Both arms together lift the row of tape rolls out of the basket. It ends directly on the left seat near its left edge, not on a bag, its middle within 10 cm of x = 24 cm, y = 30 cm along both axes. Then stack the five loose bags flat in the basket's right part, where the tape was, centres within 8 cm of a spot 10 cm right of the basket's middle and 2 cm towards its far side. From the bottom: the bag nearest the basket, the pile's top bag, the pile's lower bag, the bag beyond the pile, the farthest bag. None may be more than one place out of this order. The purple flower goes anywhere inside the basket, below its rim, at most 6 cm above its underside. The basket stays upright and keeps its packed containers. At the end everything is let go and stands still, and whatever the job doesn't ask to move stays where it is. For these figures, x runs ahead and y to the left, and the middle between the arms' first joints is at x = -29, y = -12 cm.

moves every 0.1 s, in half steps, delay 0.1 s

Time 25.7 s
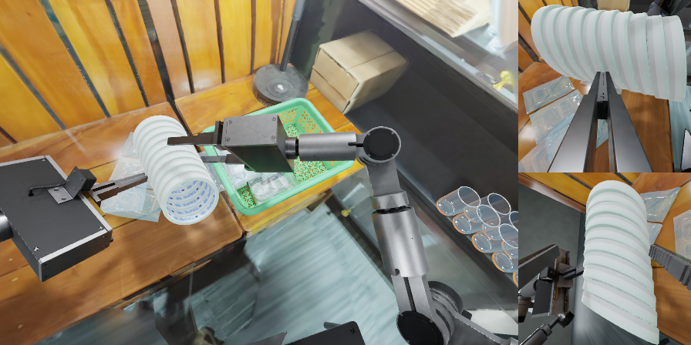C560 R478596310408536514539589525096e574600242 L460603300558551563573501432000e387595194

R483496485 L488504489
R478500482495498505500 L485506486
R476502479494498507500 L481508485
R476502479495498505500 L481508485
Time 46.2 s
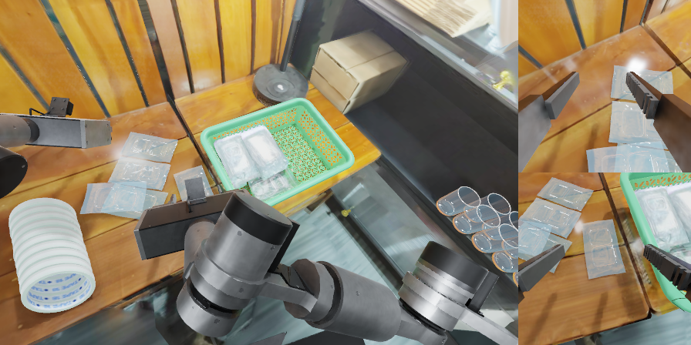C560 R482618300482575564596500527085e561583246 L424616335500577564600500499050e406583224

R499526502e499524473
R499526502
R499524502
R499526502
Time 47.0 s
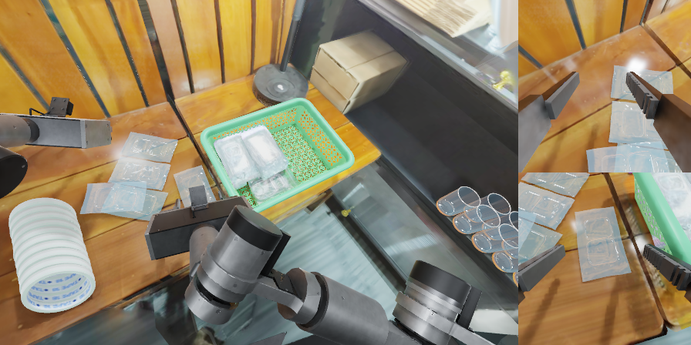C560 R482628301482575564596500527084e562589241 L424616335500577564600500499050e406583224

R499518502
R499516502
R499514502
R498512506
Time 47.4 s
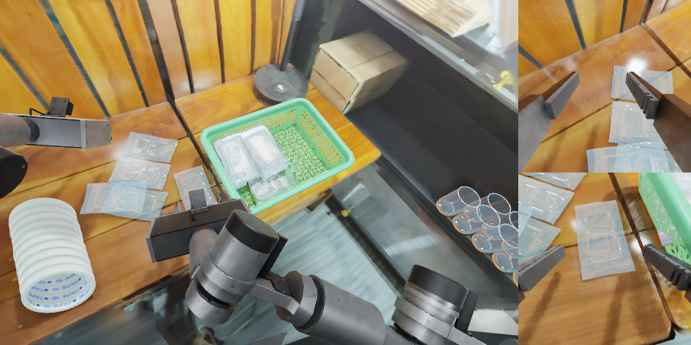C560 R482631301482575564596500527084e562590240 L424616335500577564600500499050e406583224

R498512506
R499510504
R499510504
R499510504
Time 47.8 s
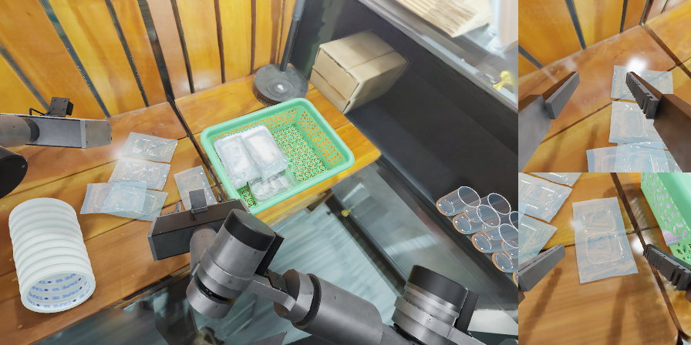C560 R481633302482575564596500527084e562590239 L424616335500577564600500499050e406583224

R497508503e497504489
R498504501e497504487
R499504502
R499506502
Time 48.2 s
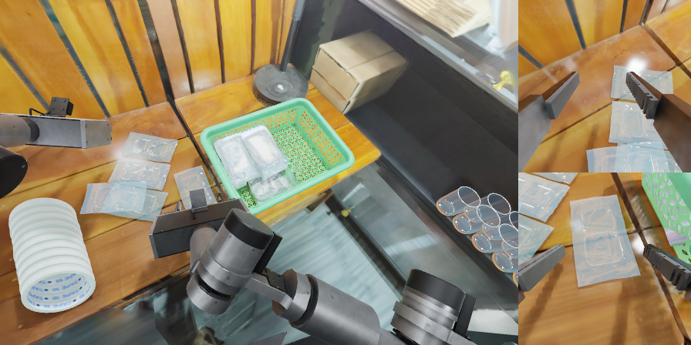C560 R481635303482575564596500527084e562590238 L424616335500577564600500499050e406583224

R499506502
R499506502
R499506502
R499504502
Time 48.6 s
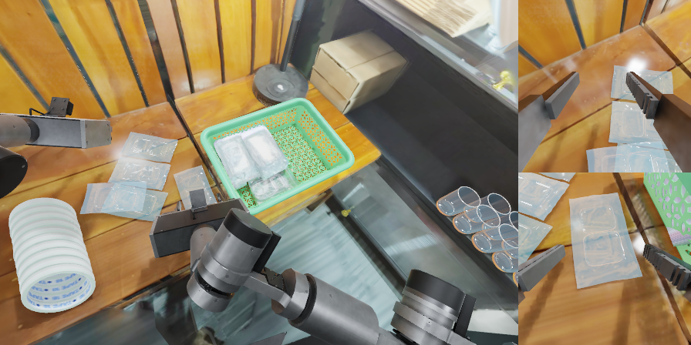C560 R481636304482575564596500527084e562590238 L424616335500577564600500499050e406583224

R499504502
hold
R500502500
R501504498
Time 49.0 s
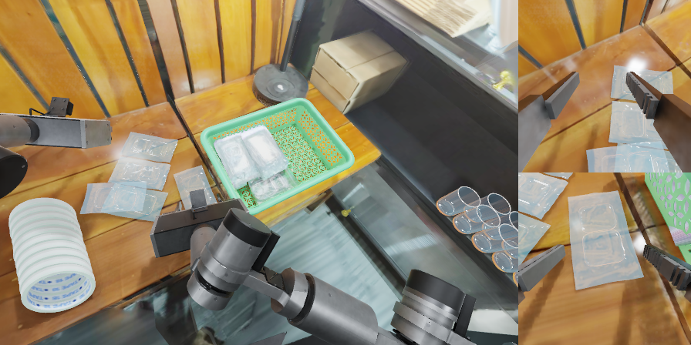C560 R481637304482575564596500527084e562590238 L424616335500577564600500499050e406583224

R501504498
R501504498
R501504498
R502504499
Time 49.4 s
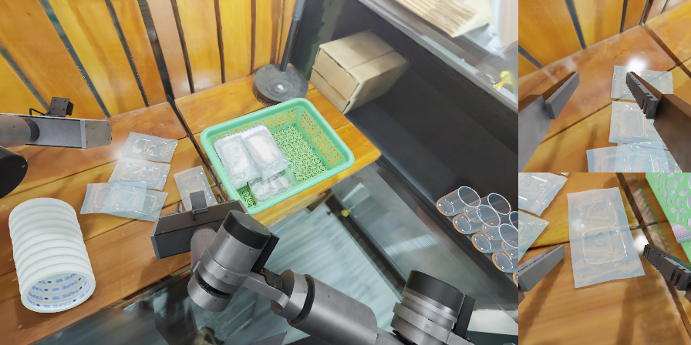C560 R481638303482575563596500527084e562591238 L424616335500577564600500499050e406583224

R503504497
R501504498
hold
hold
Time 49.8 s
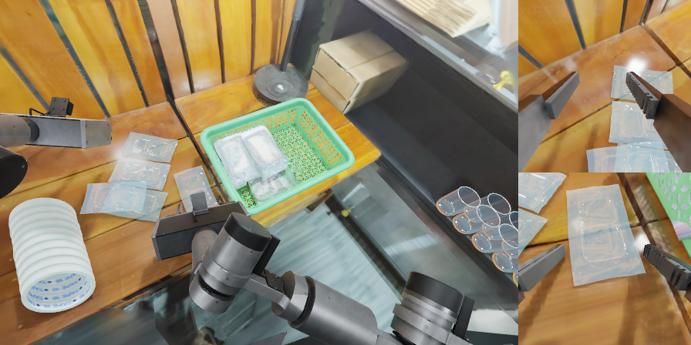C560 R481639303482575564596500527084e562592237 L424616335500577564600500499050e406583224

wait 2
R501502498
R501504496
R502504499498500499471
R501502498498500499471
R501500498500500500481
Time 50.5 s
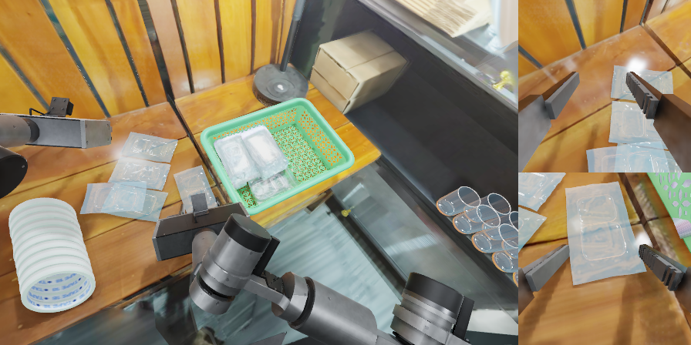C560 R481639303482575563596500527072e562592237 L424616335500577564600500499050e406583224

R500500500500498500485
R500502500500500500486
R500500500500500500486
R500492500
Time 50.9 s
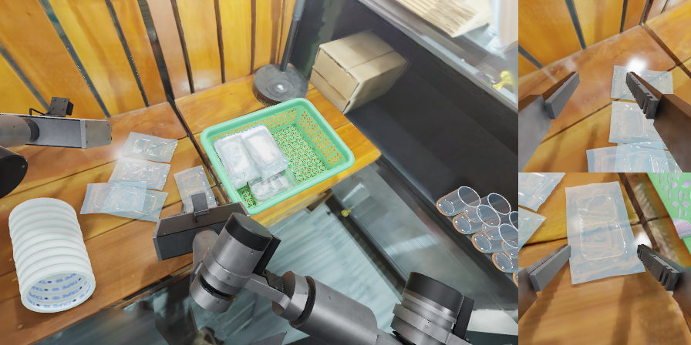C560 R482639303482575563596500527070e562592237 L424616335500577564600500499050e406583224

R500484500
R502452494
R503424490
R502418492504494501490
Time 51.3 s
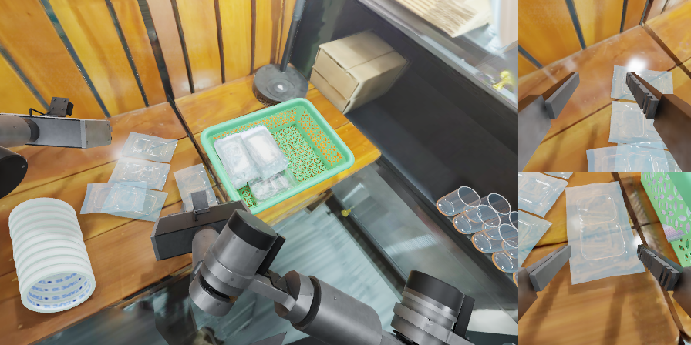C560 R482633302482576563596500527070e562591238 L424616335500577564600500499050e406583224

R502420494504488501490
R500420494504486501490
R502420492506486502490
R501456496503494503490
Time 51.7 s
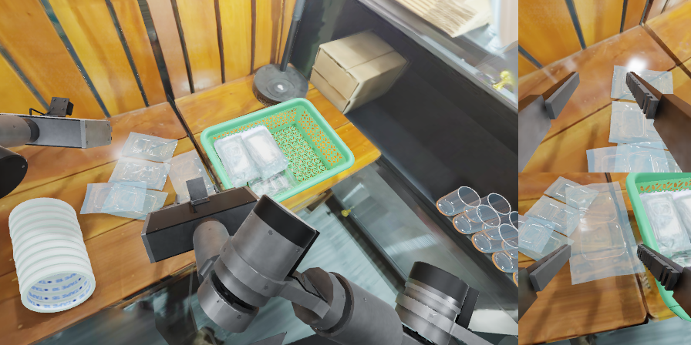C560 R482615300476574563593499536070e562588241 L424616335500577564600500499050e406583224

R500492500e498502493
hold
hold
hold
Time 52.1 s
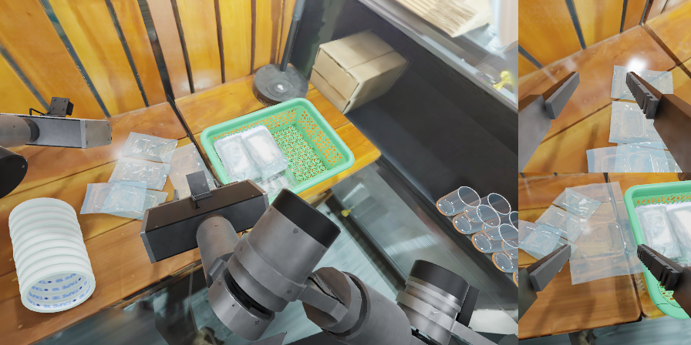C560 R482611300475573564593500537070e562588241 L424616335500577564600500499050e406583224

hold
R512502511498500499490e506502508
R542510544494500498490e526512527
R584516582490502499490e551524550
R623518608490504499490e574532565
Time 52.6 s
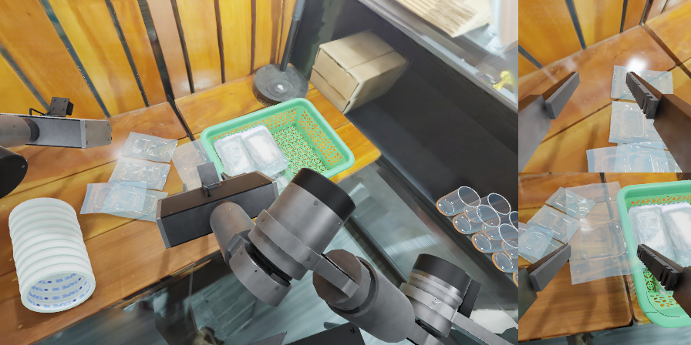C560 R488612306475575561593501537070e566590245 L424616335500577564600500499050e406583224

R656514625494506500490e595538570
R678504625496506499490e609536565
R684494612501504498490e614530556
R671486590504504499490e609526543
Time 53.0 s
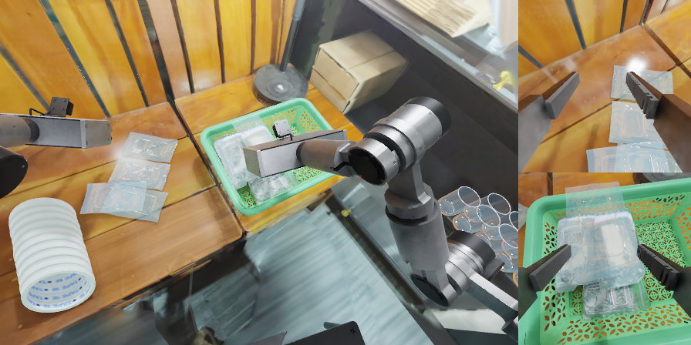C560 R522613331476577559594502535070e586597258 L424616335500577564600500499050e406583224

R641486563507504498490e588518527
R588490535505504497490e554510514
R534498513e521504506
R505500503
